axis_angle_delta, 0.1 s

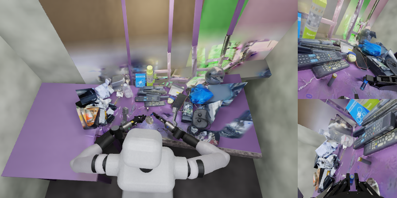R 453 -31 95, 66 72 -23, 21 -47 -86, 9. L 436 52 74, 64 -70 -31, -53 -70 48, 22. Camera -127 -18 1342, 50 3 -87, 5 -100 0

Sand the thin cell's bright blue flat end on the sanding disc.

right position: 0.2 0.9 0.3; rotation: 0.70 0.37 -0.61 20.5; gripper: 0.0
left position: 0.1 -0.2 1.3; rotation: -0.80 0.36 0.49 23.4; gripper: 2.6
